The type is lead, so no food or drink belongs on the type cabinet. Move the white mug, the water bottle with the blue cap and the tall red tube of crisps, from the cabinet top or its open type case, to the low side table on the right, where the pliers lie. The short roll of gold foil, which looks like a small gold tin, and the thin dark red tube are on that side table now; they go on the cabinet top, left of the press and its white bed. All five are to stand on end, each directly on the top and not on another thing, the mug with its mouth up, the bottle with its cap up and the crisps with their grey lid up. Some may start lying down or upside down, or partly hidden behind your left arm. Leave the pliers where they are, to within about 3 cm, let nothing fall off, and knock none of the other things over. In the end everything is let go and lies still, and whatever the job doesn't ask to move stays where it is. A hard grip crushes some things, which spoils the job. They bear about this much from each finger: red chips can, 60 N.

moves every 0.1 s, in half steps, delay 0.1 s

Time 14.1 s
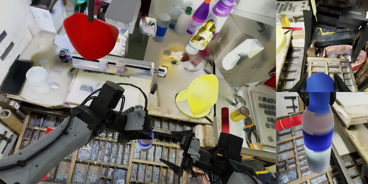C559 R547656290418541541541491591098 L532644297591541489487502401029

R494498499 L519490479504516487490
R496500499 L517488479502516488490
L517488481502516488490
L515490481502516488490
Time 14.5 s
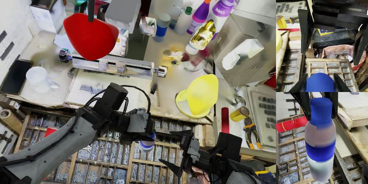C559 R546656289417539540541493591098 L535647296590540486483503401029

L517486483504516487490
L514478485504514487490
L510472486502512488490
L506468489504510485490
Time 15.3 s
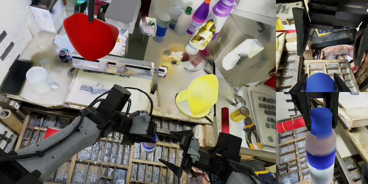C559 R546656289417539540541493591098 L537648295591539483480504402029

L503478491501508492490
L501482496503504493490
L500490498
L500494500
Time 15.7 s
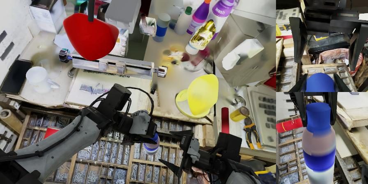C559 R546656289417539540541493591098 L537646294591535479476505403029

hold
hold
hold
hold
hold
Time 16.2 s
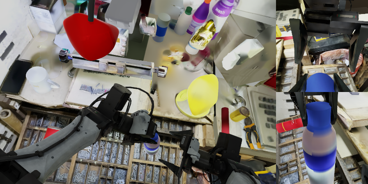C559 R546656289417539540541493591098 L537646294591535479476505403029

hold
hold
L498504498
L498504498
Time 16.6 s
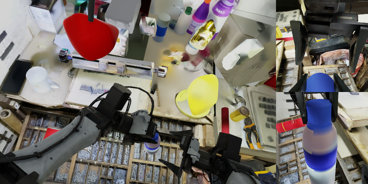C559 R546656289417539540541493591098 L537645294592534480476506403029

L498504498
L498506498
L498506498
L498506498
R481514509498500498500 L498506498
R466524516 L498506498
R461530511492502499500 L498504498
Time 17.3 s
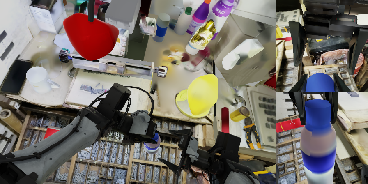C559 R544656291417538541539489591098 L537645294592535480476506403029

R469530507486504500500 L500504500
R477526510486506500500
R482522511488506500500
R485520509490506500500
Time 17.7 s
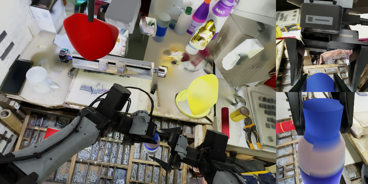C559 R538660293416538539538490592098 L537645294592535480476506403029

R487516508491506497500
R489514508493504497500
R493512507493504497500
R495512507496504499500
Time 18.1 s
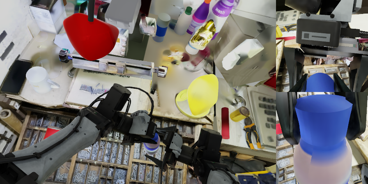C559 R535662294416539539539492592098 L537645294592535480476506403029

R493510509496504499500
R495510505496504499500
R499508504495504497500
R503506504495504497500
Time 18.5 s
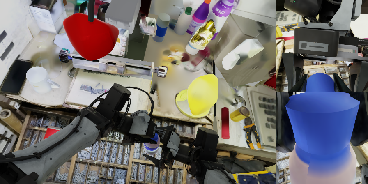C559 R534663294416539538539493592098 L537645294592535480476506403029

R503506504
R503504504498504498460
R503504504498504498460
R503504504498502498460
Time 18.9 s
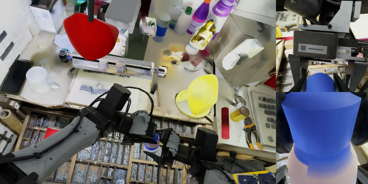C559 R534663295417540539540493592068 L537645294592535480476506403029

R502502500500502498460
R500500500500500500460
R500500500500500500460
R500500500500500500460
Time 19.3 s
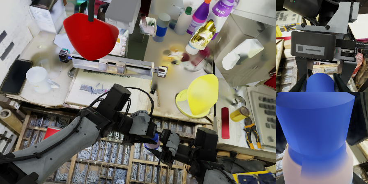C559 R534663295417540539540493591050 L537645293592535480476505403029

hold
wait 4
L500500500500500500540
L500500500500500500540
L479494506500500500530
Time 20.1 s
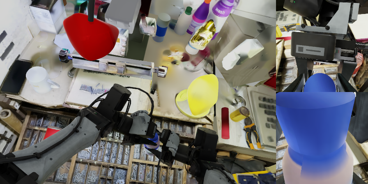C559 R534664295418541540541494591050 L537645293592535480476506403053

R498496500 L457486509
R521486503504506501490 L434470517
R542478507506514501490 L425450527511500494500
R541476505508514501490 L445442525518504489500
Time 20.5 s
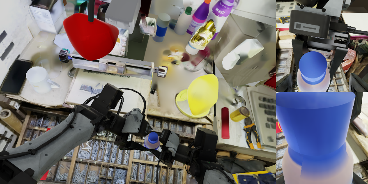C559 R535665295418542540542495591050 L529647293590538478478496403068

R559460512514522500490 L459444519516500485500
R572446516520526499490 L460452515504494485500
R584440518520530499490 L453454512492488487500
R588442516518532497490 L461462507484486489500
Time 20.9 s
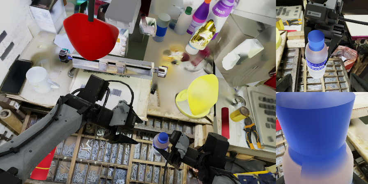C559 R544663296424540551552492585050 L521642297592534481480498402068

R586444514518532497490 L472470501478484490500
R583446512517532495490 L479480493472484491500
R585446512515534495490 L478486492464482492500
R587444510515534493490 L478490492460482493500
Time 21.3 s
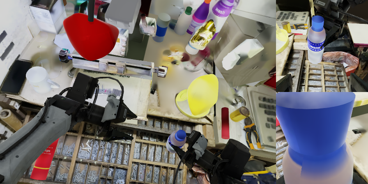C559 R557657297434537565566486574050 L517638299595528487488494401068

R585446510513534494490 L480490491458482493500
R586444516513534492490 L480492491456482493500
R589446519511536492490 L480492491452482494500
R587446520510534490490 L482494491453482496500
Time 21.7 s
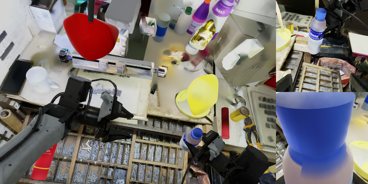C559 R570653299447536577577484561050 L515637299597522492496482402068

R589440534510536488490 L482496491455482496500
R593432545510538486490 L482496491454482494500
R596426553509538484490 L480498491455484496500
R597434559508538485490 L480500491451484496500
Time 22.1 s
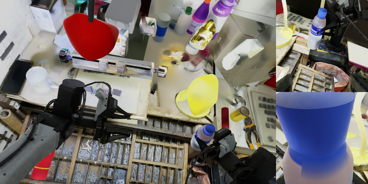C559 R581650302461538584586482548050 L513635299598517497503468405068

R596446563504538487490 L483500495457484495500
R599458566500538490490 L483500495456482493500
R577468550499530492490 L485502494463486496500
R576466552501528494490 L485504494459486497500
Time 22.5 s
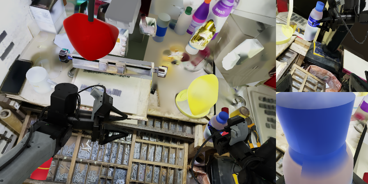C559 R592646310476541588592479534050 L512635299599514502508454412068

R579464560503530493490 L485502496463486496500
R589462570505532493490 L483502497461482495500
R571464551505526495490 L486504498467486497500
R570466553505526495490 L484506501465484496500
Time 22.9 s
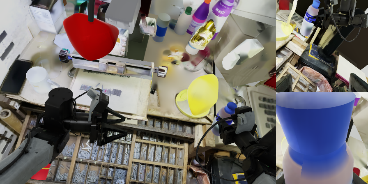C559 R601646318488543589595479523050 L511634298599511504510442419068

R573466561506526497490 L483506505467482495500
R583468573508530497490 L482506503461478495500
R566468554508524497490 L485506505467482495500
R562472554508524499490 L485506505467480495500
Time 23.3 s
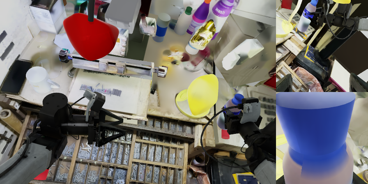C559 R610647326497544590597481513050 L509634298599508508512433427068

R566468566512524498490 L483508507464480494500
R572470579512526500490 L483506507462478492500
R556470557512520498490 L485506509469480495500
R554470558512520500490 L485506507468480493500
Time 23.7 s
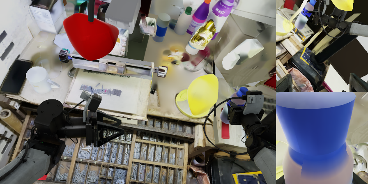C559 R618649335505544590599483503050 L508633297599506513513424437068

R560468567516522499490 L483504509470478491500
R568470580518526499490 L481506509464476490500
R554472558514522500490 L484508511468480491500
R554476558514522500490 L484506511470480491500
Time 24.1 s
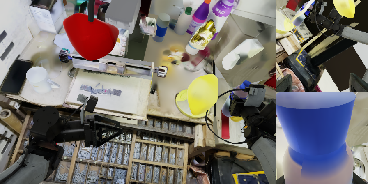C559 R624652344511542590599487494050 L507633297598503518513417446068

R560474565518524499490 L483508509468478489500
R568478576520526501490 L481510509463476488500
R552478554516522501490 L484508511472480491500
R553484552516522501490 L484504511474480488500
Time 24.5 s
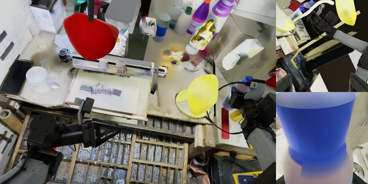C559 R631656353518539590598490485050 L506634297597501524512410457068

R559480559520524501490 L482504511474480488500
R566486568524528500490 L482510511469478487500
R551484548518524501490 L484508513474482490500
R549496540516524501490 L484508513478482492500
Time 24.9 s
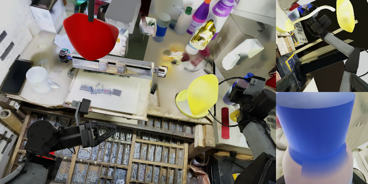C559 R638661361525535590597495476050 L505633296596499529509406467068

R556498541518524501490 L484506511480484491500
R563508546520526501490 L483506509480484491500
R548502530516522499490 L486506511483486493500
R540508520512518498490 L488506510487486494500
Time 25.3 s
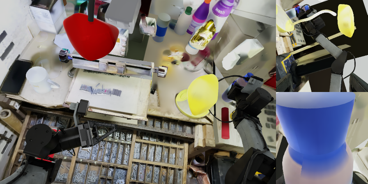C559 R644669368532532589594499467050 L504633297595498532506404474068

R535498516511514496490 L488504510491488497500
R535490516513514494490 L490506510493490497500
R533492513511512496490 L489506508496490499500
R530486511511512494490 L489506508494490499500
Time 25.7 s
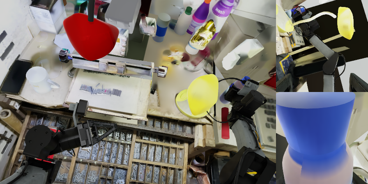C559 R646677369535533588593501462050 L504633297594497534505403476068

R526480510511510494490 L491508508494492499500
R524474508511508492490 L495500505498494498500
R522470508511508492490
R522470508511506492490
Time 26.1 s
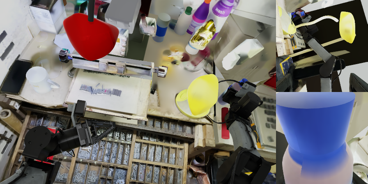C559 R647682370536533587592502461050 L502634298593498537506402480068

R522470508511506492490
R522470508511506492490
R519474507511506492490
R519474505509506492490
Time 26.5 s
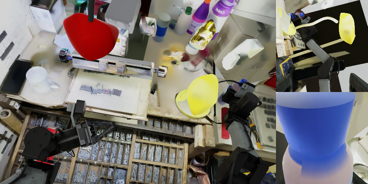C559 R648683370537532587592502461050 L502634298592497538506402479068

R519472505509506494490
R519472503507506495490
R519472503507506495490
R519472503507506495490
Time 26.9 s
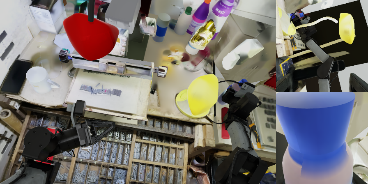C559 R648683371537531588592502461050 L502634298592497538506402479068

R519472503507506495490
R516474501507506495490
R514474502505504495490
R510480500504504497490
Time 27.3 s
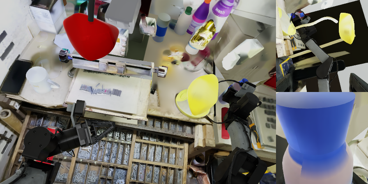C559 R649682371538529588591501460050 L502634298592497538506402479068

R506486501
R502496500
R500496500
R500496500
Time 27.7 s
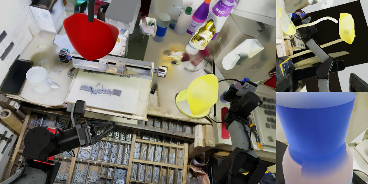C559 R649681371540528587591501458050 L502634298592497538506402479068

hold
hold
R498496500
R498496500
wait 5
R500506498
R499514496502498498490
R497524494
R494538491
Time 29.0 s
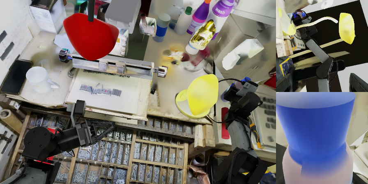C559 R650679371540525588591501458050 L502634298592497538506402479068

R492540491494498503490
R493536493494498501490
R495528495
R495524497
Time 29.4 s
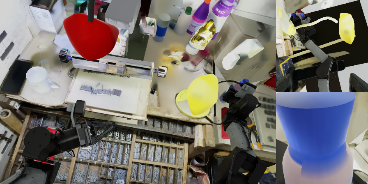C559 R649682371540525588591501458050 L502634298592497538506402479068

R495526497
R495526497494498501490
R495526497494498501535
R495524497494498501535
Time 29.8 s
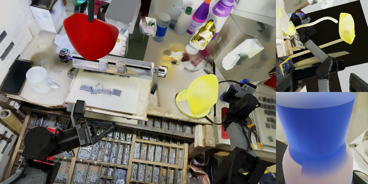C559 R649681371540525588591501458053 L502634298592497538506402479068

R495524497494498501528
R495524497
R495524497
R495522497
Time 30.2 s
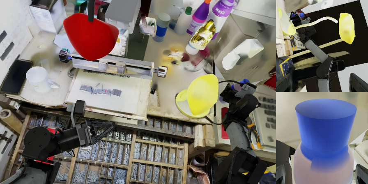C559 R649681371540525588591501458084 L502634298592497538506402479068

R497522496
R494520487
R490516477496500503500
R483492462
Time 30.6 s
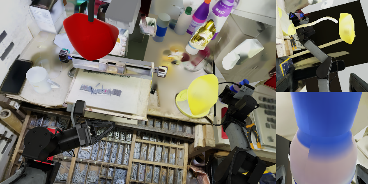C559 R648686369540528587591499459084 L502634298592497538506402479068

R480452455
R476444443507502503500
R475436435506502501500
R487432458508502501500
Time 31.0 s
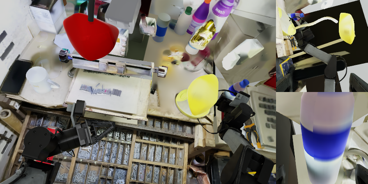C559 R644690359540531586591498459084 L502634298592497538506402479068

R497426460507500503511
R508422450505502503511
R508420440503500504506
R514426439501502504500
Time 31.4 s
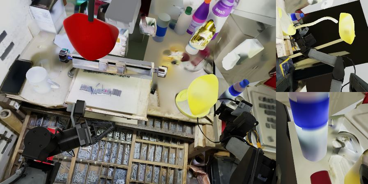C559 R643690347541538583590499456094 L502634298592497538506402479068

R520434438499502504500
R529444434495504505500
R524446459
R526452473500500500500
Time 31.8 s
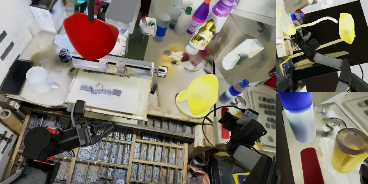C559 R645690335541547579589501454094 L502634298592497538506402479068

R525460480498500500500
R525462480498500500500
R529456481500500498500
R523446492
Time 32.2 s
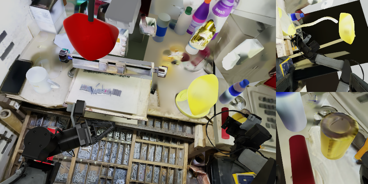C559 R648694329540554574588501452094 L502634298592497538506402479068

R518444511507498495500
R514444524509498494500
R517444530511498492500
R522442537513498492500
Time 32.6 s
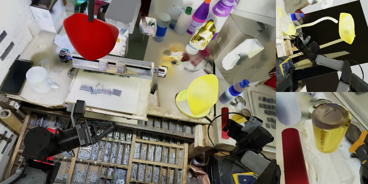C559 R649695327539556573588501452094 L502634298592497538506402479068

R522450537511498492500
R520464535509498494500
R515478530508498497500
R510486523506498497500
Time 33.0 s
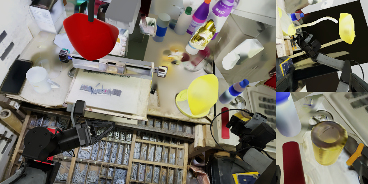C559 R652690330541553575588500452094 L502634298592497538506402479068

R507490515
R507484515
R509482515
R509482515
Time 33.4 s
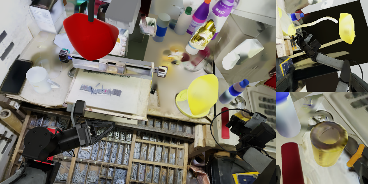C559 R652691331541553575588500452094 L502634298592497538506402479068

R506486511
R501492508
R501498504
hold
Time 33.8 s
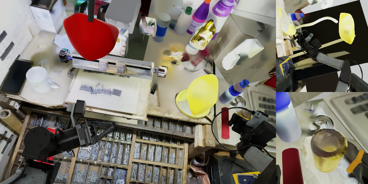C559 R653689332541551576588500452094 L502634298592497538506402479068

hold
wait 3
R519514517
R538528534502502502500
R543542548
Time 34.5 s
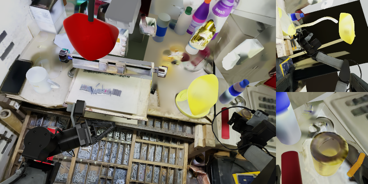C559 R655690335541550576588500453094 L502634298592497538506402479068

R541548550
R530532535
R520512521
R510498510
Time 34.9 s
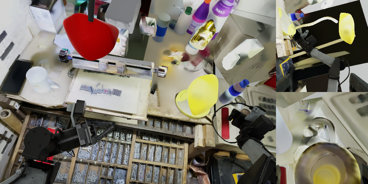C559 R661698342540551576588501453094 L502634298592497538506402479068

R507492507
R504498501
R502504498
R502506498501502504493
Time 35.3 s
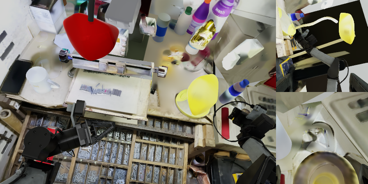C559 R662696344541550577588500453094 L502634298592497538506402479068

R500506498501502504493
R502504498500502502486
R502502498500502502486
R502500498500502502486
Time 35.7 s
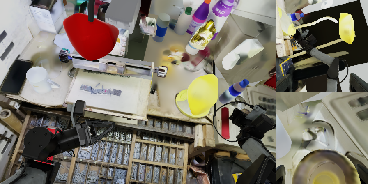C559 R662697344541550576588501453080 L502634298592497538506402479068

R502500498500502502486
R502500500500502500486
R502500500500502500486
R500498500500500500486
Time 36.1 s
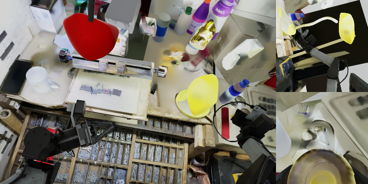C559 R662697344541550576588501452059 L502634298592497538506402479068

R500500500500500500486
R500500500500500500493
R500500500500500500493
R500490498500500500493 L513500506500500500527
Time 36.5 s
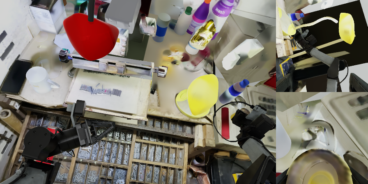C559 R662697344541550576588501452057 L502634298592497538506402479068

R499480496 L525498514500500500527
R494466491 L544496523500500500513
R491450485 L557494537
R484426476502500502490 L560492543
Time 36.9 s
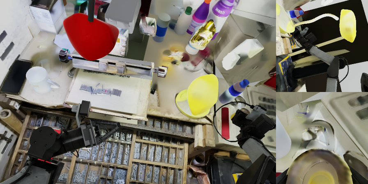C559 R661697343540551576588502452057 L507634298594497535505402479095

R481402471505500503490 L556494545502492500500
R473382470510500509490 L543496539500492500500
R469362473516500509490 L532496535500492500500
R465352473518500513490 L526496532500492500500
